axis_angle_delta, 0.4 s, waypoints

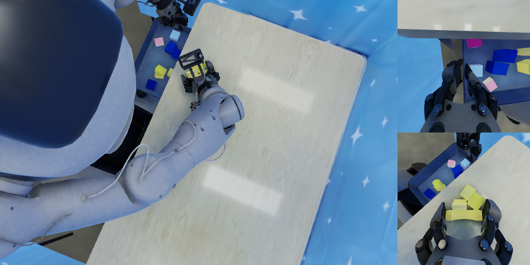R 153 277 22, -56 52 -65, 68 73 0, 84. L 29 434 -63, 53 -12 -84, 0 -99 14, 2. Camera 308 -59 1103, -6 15 -99, 92 39 0

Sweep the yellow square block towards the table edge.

right position: -5.4 2.6 0.3; rotation: -0.02 -0.06 -1.00 1.4; gripper: 4.4
left position: 0.0 0.0 0.0; rotation: 0.04 -0.36 0.93 0.1; gripper: 0.0
